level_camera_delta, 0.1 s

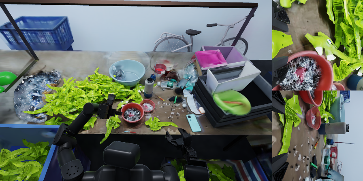R 283 966 499, -26 29 92, 96 -1 28, 82. L -152 973 649, 18 83 53, 96 -4 -27, 53. Camera 1074, 1 74 68, 100 -1 0

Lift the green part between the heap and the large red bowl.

L477511463476498511494
